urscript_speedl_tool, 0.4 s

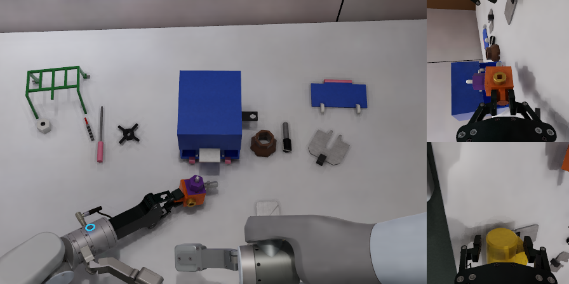R 77 998 291, -1 92 39, -5 -39 92, 60. L -71 988 375, 82 23 53, -15 97 -18, 16. Camera 1039, 0 89 45, 100 0 0

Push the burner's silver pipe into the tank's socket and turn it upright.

speedl(in_tool([-0.002, 0.000, 0.008, 0.00, -0.01, 0.00]), a=5) # right
rq_move(187) # right
speedl(in_tool([0.000, 0.000, 0.000, 0.00, 0.00, 0.00]), a=5) # left
rq_move(255) # left
